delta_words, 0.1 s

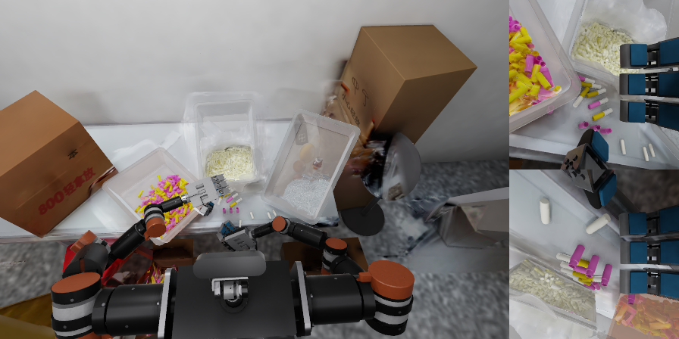R -66 1366 500, -1 43 90, 100 0 1, 17, tips -99 -70 133, -90 -98 126, -65 -114 123, -39 -128 118. L -172 1165 572, -8 92 37, 58 -26 77, 25, tips -99 68 134, -93 106 130, -66 119 127, -38 132 120. Camera 1370, 1 84 53, 100 -1 0

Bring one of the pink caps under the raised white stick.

R left 1 down 1 away 2 tipaway 0 open 3t500500500i500500500m500500500r500501499 L right 0 tipaway 0 open 2t500501499i500500500m500500500r500501501
